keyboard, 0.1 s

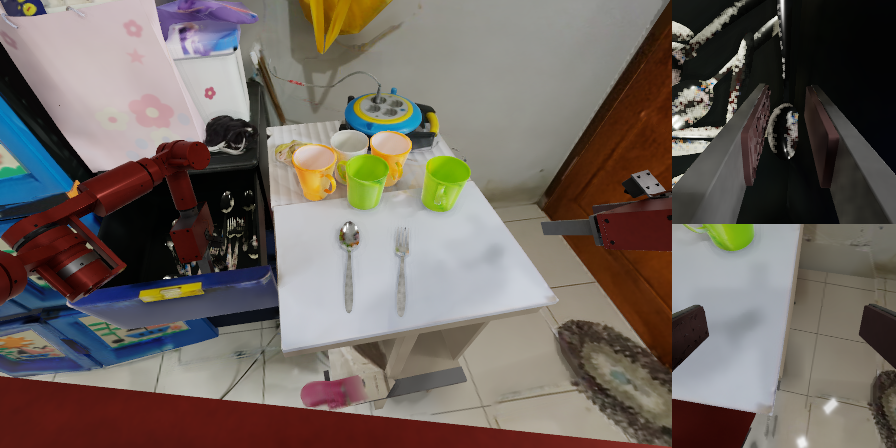R 367 364 325, -21 77 61, 94 0 33, 94. L -306 670 409, 10 91 -40, 18 -42 -89, 20. Base. Head 6 49. Camera 493, 0 75 66, 100 0 0

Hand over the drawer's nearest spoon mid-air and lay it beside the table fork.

L> d1 f4 x1
